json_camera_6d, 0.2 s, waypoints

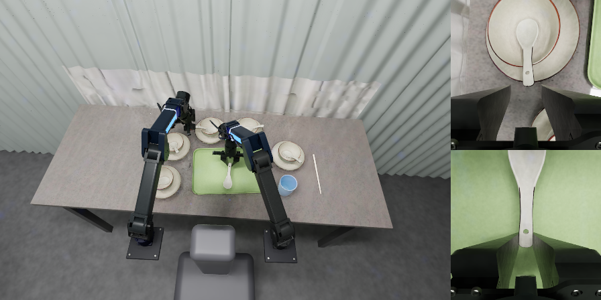R 23 74 1226, -2 69 72, -100 -8 5, 16. L -164 -136 1277, 24 24 94, 7 96 -26, 37. Camera 1143, 1 -52 -85
{"right": {"position": [0.023, 0.074, 1.226], "rotation": [-0.095, 0.719, -0.688, -0.995, -0.084, 0.050], "gripper": 0.016}, "left": {"position": [-0.164, -0.136, 1.277], "rotation": [0.967, -0.130, -0.219, 0.070, 0.962, -0.262], "gripper": 0.037}}

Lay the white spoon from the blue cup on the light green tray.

{"right": {"position": [0.017, 0.083, 1.230], "rotation": [-0.103, 0.687, -0.719, -0.994, -0.084, 0.063], "gripper": 0.000}, "left": {"position": [-0.164, -0.130, 1.284], "rotation": [0.968, -0.138, -0.210, 0.075, 0.956, -0.282], "gripper": 0.036}}
